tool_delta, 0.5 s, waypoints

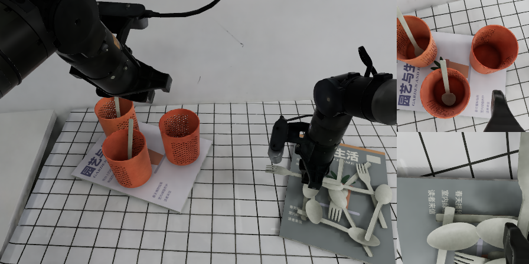R 207 519 336, 0 100 0, 29 0 96, 8. L -108 301 363, 13 85 50, 96 0 -27, 27. Camera 580, -3 74 67, 100 4 0

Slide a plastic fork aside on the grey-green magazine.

R590478514501498387492 L500500500500500500499
